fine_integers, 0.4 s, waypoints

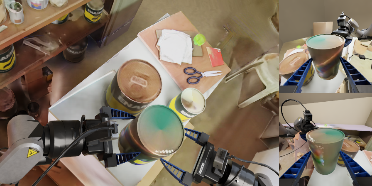R 278 -54 264, 32 93 -17, 94 -33 -1, 99. L 280 64 265, 30 -94 -17, -95 -31 0, 94. Camera 89 239 938, 42 -23 -88, 15 -94 31
27779,-5430,26366,-15957,-11278,-13413,9881,27972,6364,26534,15818,-11557,13297,9384

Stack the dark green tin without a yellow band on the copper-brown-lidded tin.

26933,-4654,30021,-15493,-11409,-13513,9314,26933,5575,30061,15408,-11603,13342,8878
